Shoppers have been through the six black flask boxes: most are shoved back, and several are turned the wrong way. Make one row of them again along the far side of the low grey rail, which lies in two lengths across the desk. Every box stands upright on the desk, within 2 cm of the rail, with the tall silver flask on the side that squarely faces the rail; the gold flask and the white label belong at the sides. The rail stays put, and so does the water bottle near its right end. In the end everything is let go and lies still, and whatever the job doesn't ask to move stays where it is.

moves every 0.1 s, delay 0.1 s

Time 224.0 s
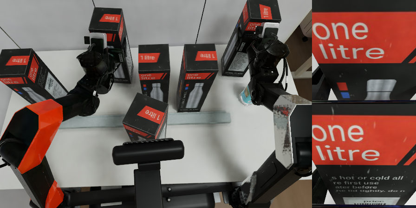C566 R578638380510507599599500490089 L460637374508507599600501492088

hold
hold
hold
R503499499500503500490 L494501494
R506499498500506500490 L488501487
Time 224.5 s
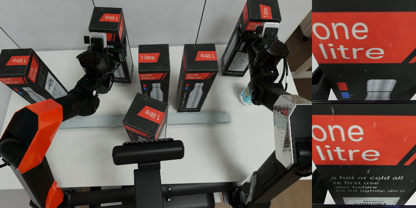C566 R579637380512507599599500488089 L460637373508507599600501492088

R511500495500511500490 L480499479500498500490
R514501494500514500490 L474496475500497499490
R515501493500515500490 L470493472501496499490
R516502493500516500490 L468492471501496499490
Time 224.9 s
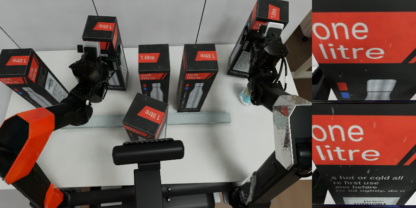C566 R586637378532506595595499468089 L453639365506509599600502494088

R510503496499511500490 L477492480
R509503496499511501490 L477492480501498499490
R514504493499515501490 L474495476501497499490
R511504495499511500490 L479498481
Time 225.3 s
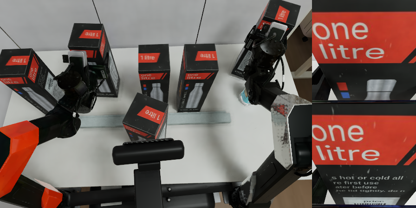C566 R593636375551505586586500449089 L445638356503509600600502496088

R510506495499511500490 L479496481501497499490
R513508492499515500490 L476497478
R515508491498516500490 L473501476499497500490
R510508493498513501490 L475500478500497499490
